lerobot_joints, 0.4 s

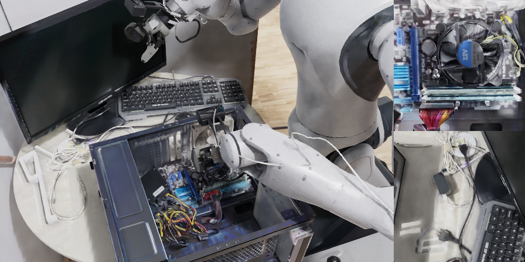R joints -69 -49 85 -134 -57 25 79, 461 -257 316, 81 9 -58, 12 -99 1, 121. L joints 54 -47 -40 -113 39 -37 -55, 319 38 137, 3 -64 -77, -100 -3 -1, 116. Camera 587 683 911, -22 -68 -70, -95 32 -1
{"right_j1.pos": -69.3, "right_j2.pos": -48.7, "right_j3.pos": 84.8, "right_j4.pos": -134.4, "right_j5.pos": -56.9, "right_j6.pos": 25.4, "right_j7.pos": 79.4, "right_grip.pos": 100, "left_j1.pos": 53.6, "left_j2.pos": -47.4, "left_j3.pos": -40.0, "left_j4.pos": -112.8, "left_j5.pos": 39.4, "left_j6.pos": -37.0, "left_j7.pos": -54.7, "left_grip.pos": 96}

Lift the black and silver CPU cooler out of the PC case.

{"right_j1.pos": -69.3, "right_j2.pos": -48.7, "right_j3.pos": 84.8, "right_j4.pos": -134.4, "right_j5.pos": -56.9, "right_j6.pos": 25.4, "right_j7.pos": 79.4, "right_grip.pos": 100, "left_j1.pos": 55.8, "left_j2.pos": -49.6, "left_j3.pos": -38.4, "left_j4.pos": -110.2, "left_j5.pos": 44.8, "left_j6.pos": -37.3, "left_j7.pos": -51.4, "left_grip.pos": 96}
